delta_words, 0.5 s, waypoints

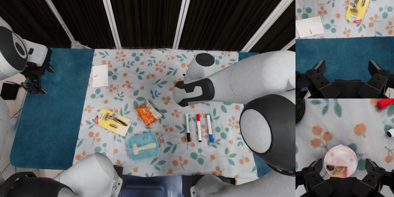R 192 860 346, -2 100 -1, -51 -2 -86, 85. L -398 589 294, 0 100 -4, -8 -4 -100, 85. Camera 890, -1 94 35, 100 2 0

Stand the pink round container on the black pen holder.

R right 3 down 9 away 5 tipaway 1 tipright 1 close 4 L right 0 open 1
